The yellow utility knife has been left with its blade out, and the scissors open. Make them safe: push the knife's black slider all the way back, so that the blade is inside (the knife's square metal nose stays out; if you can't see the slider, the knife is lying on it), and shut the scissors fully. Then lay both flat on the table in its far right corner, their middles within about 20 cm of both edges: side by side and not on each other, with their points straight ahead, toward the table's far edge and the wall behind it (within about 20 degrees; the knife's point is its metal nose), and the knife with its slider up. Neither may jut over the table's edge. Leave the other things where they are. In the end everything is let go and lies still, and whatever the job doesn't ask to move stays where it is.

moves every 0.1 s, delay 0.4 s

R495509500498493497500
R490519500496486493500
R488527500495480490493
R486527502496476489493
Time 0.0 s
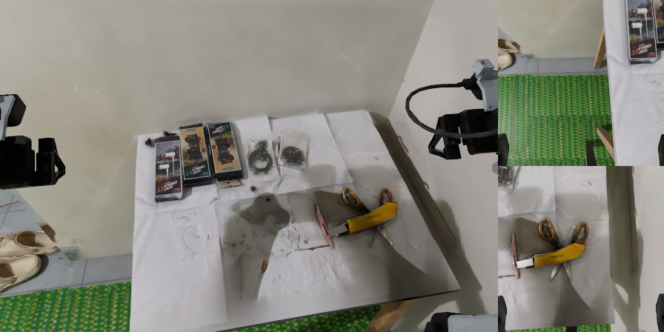C553 R593613346494589545599501511098 L417610329495587548599499513098

R488524505497474488493
R488524506498474488500
R487525506498473488494
R487528505497473489500
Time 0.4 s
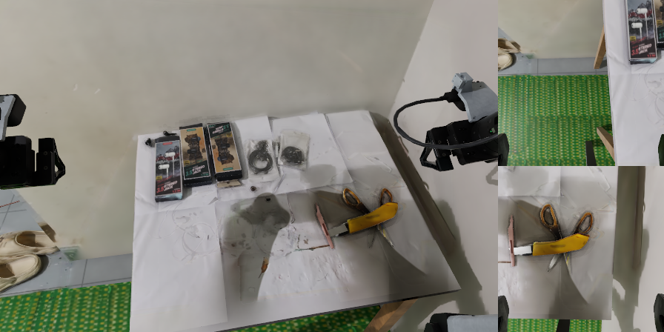C553 R590620344493592538597497523094 L417610329495587548599499513098

R487527506497473489495
R488527506497473489500
R487527506497473489495
R487527505497473490500
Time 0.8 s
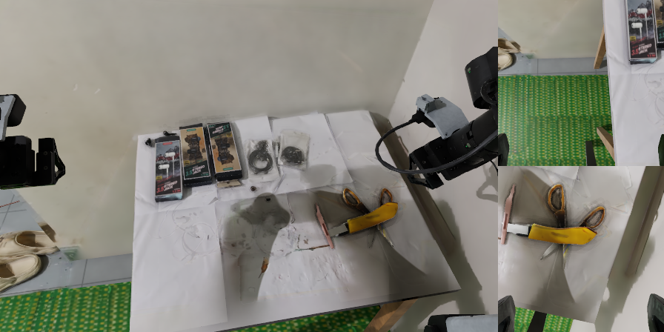C553 R586628344494595531587490548086 L417610329495587548599499513098

R487527505496472490494
R488527504496472491500
R487528504496472491494
R487528503496472491500
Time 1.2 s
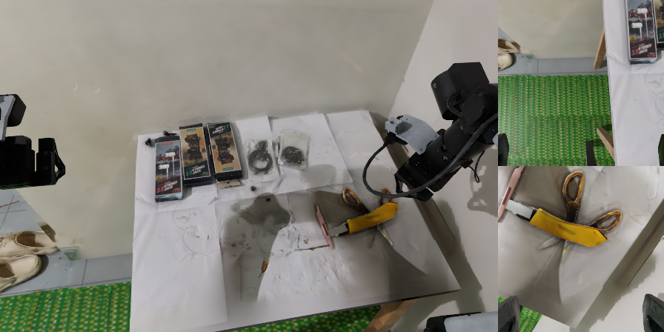C553 R582637345496597524571486569080 L417610329495587548599499513098

R487528503495472491495
R487527503495472491500
R488528502495472492495
R488528501494472492500
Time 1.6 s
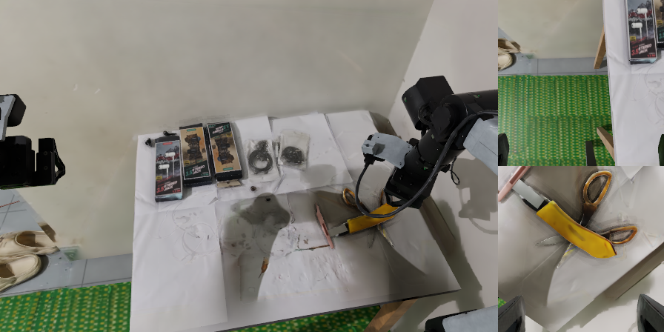C553 R577646346499598517548485586073 L417610329495587548599499513098

R489529500494472492495
R490530500494472492500
R492530499493472493494
R494527500494474493500
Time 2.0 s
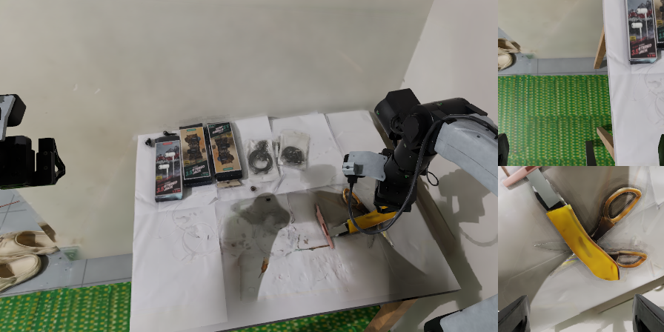C553 R572656346503599511519489597066 L417610329495587548599499513098

R496521500495479495500
R498518498496483496500
R500516497496487497500
R500515496496489497500
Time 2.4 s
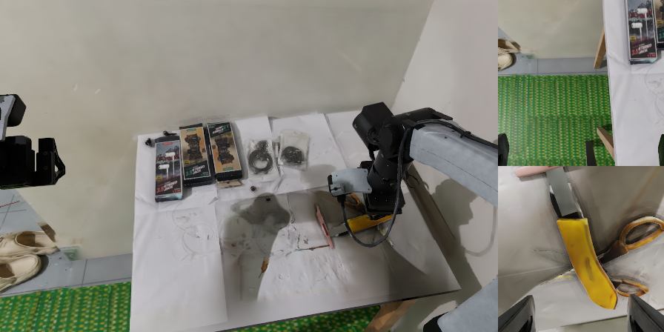C553 R569665347507600506493495600059 L417610329495587548599499513098

R500515496496491497500
R500513496496492497500
R500513495496492497500
R500513495496493497500
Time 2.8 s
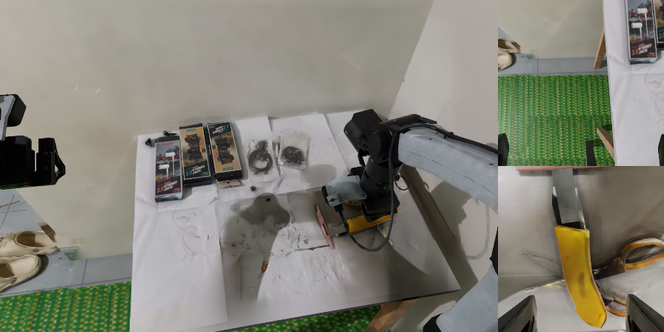C553 R568669348509599506480496598059 L417610329495587548599499513098

R501511494496494497500
R501508494497495498500
R501506494497496498500
R501505494497497499500
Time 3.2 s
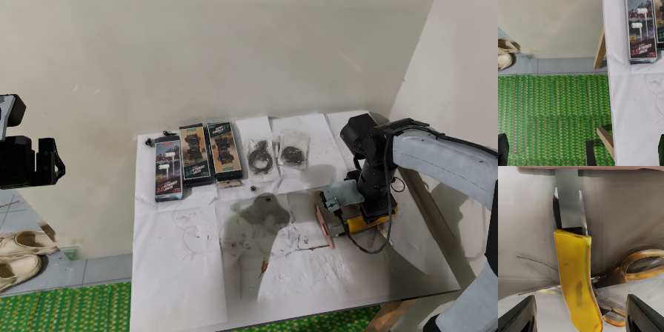C553 R568672348510599505475498597059 L417610329495587548599499513098

R501503494497497499500
R501504494497498498500
R501503494497498498500
R501503495497499499500
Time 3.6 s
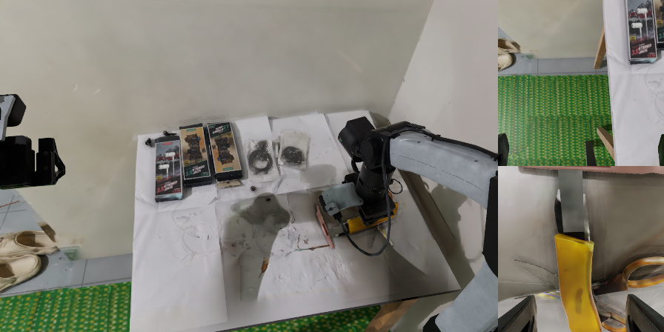C553 R568673348510599505472498596059 L417610329495587548599499513098

R502502495
R502501496
R501500498
hold
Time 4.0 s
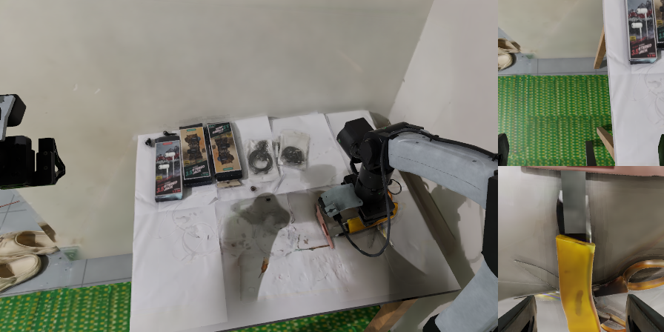C553 R568674348511599504470499596059 L417610329495587548599499513098

hold
hold
hold
hold
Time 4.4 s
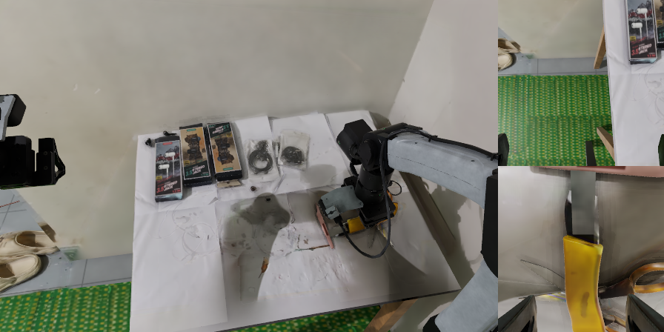C553 R568674347512599503470501595059 L417610329495587548599499513098

R499509501
R498516502
R498521502
R497520503
R496515505
R497512506503500501500
R498511505503500501500
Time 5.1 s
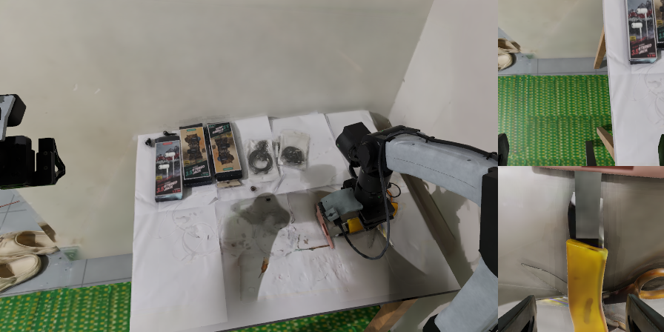C553 R568677346512599501470503595059 L417610329495587548599499513098

R498511504
R499510503
R499510504
R499508504
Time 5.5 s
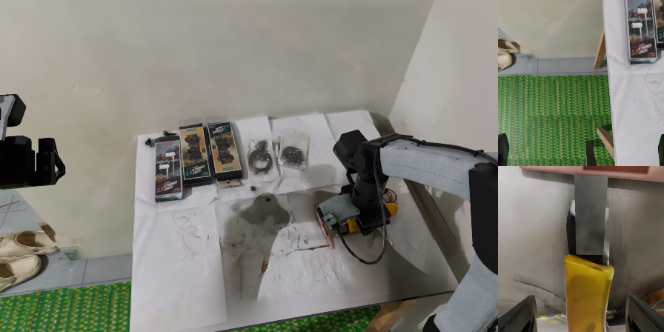C553 R568682346513599501470503595059 L417610329495587548599499513098

R499505504
R499503503
R499502502
R500502502
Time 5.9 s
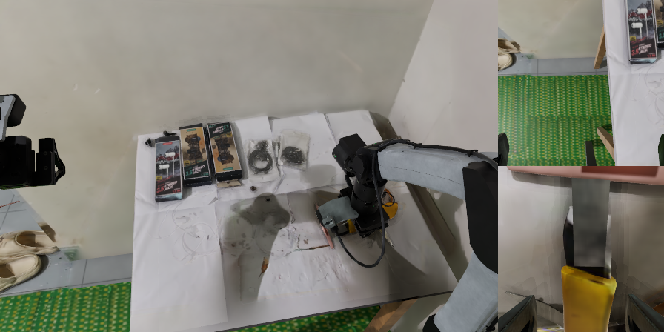C553 R568685346512599501470503595059 L417610329495587548599499513098

R500501502
hold
hold
hold
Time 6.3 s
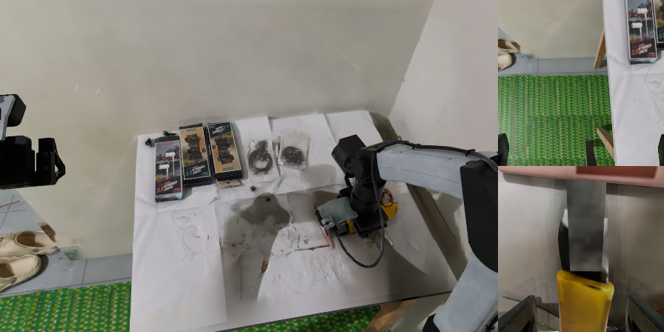C553 R568685347512599502470502595059 L417610329495587548599499513098

hold
hold
R500500499500500500460
R500500499500500500460
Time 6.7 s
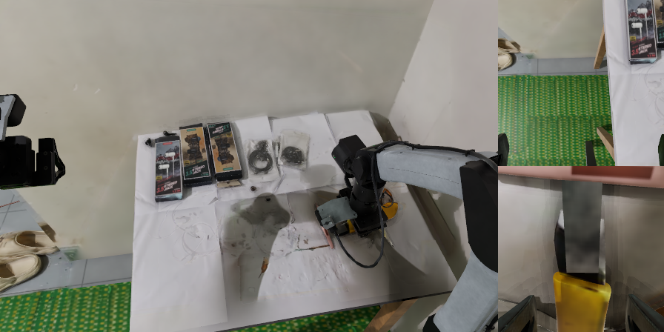C553 R568686347512599503470501595059 L417610329495587548599499513098

R500500500500500500461
R500500500500501500470
R500500500500501500470
R500500500500500500470
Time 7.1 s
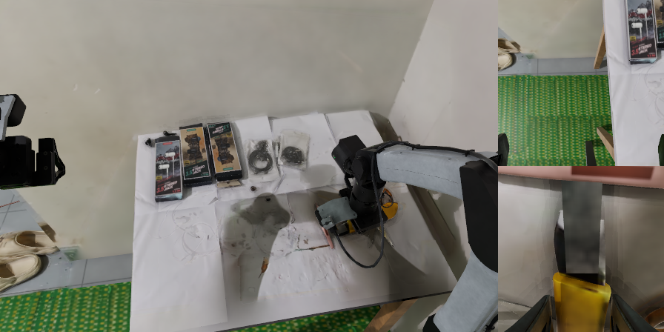C553 R568686347512599503470501595035 L417610329495587548599499513098

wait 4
R502497500501500497490
R505495501502500493490
R510493503502501492490
R515492504502501492490
R520491506502501494490
R523490508502500495490
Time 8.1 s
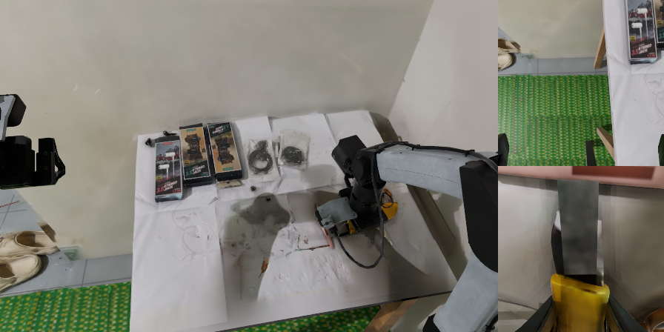C553 R568686347513599503470501595031 L417610329495587548599499513098

R525483508501500497490 L511505503504502497500
R521475507501499500490 L522510505509504494500
R512466507504503506490 L532512507513506491495
R504459507509506510490 L536507511517507489495
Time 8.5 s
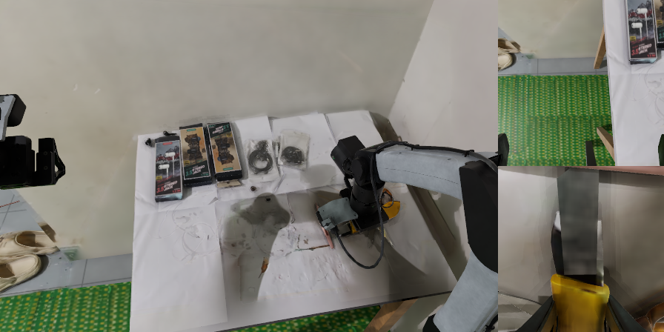C553 R571685348516599503470502595031 L417610329495587548599499513098

R499459506511511514490 L536503516519508489495
R495463504511513517490 L536503519519508488500
R493468503510515520490 L536503519518509487500
R491471502509516521490 L536502519518509487500
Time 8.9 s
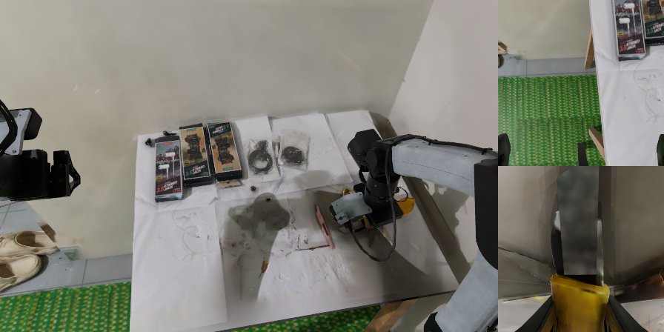C553 R577680349515599504474500597031 L424616328503585553599491508094

R488472501508516522490 L536501518518510487495
R485472501508516523490 L537500517518510487495
R482473502508516525490 L537499517517511486495
R480472503508516526490 L537498517517511486500
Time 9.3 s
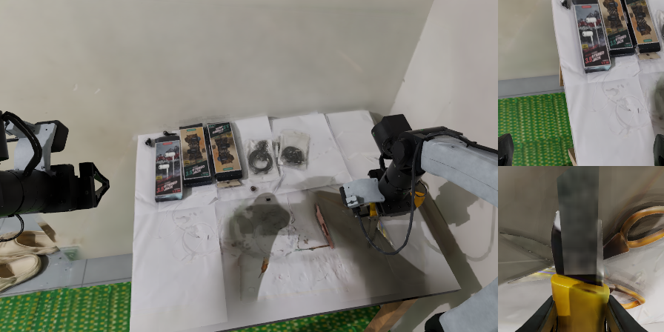C553 R577670350500599514489486598031 L435622331517576562598479498092

R477472506508515527490 L537498517517512486500
R474472508507514527490 L538498516516513486500
R471473509507514528490 L538496515516513486495
R470473509506513529490 L538494515516513486495
